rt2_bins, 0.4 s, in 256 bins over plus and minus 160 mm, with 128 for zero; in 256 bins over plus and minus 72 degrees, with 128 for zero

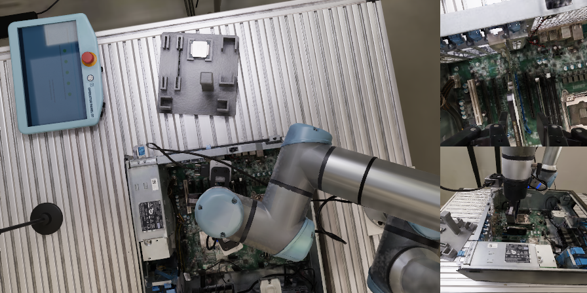R 437 -100 135, 0 0 -100, -96 27 0, 36. Camera 424 -163 1088, -1 -6 -100, -98 19 0

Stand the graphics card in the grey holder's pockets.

0 130 128 115 128 128 140 150
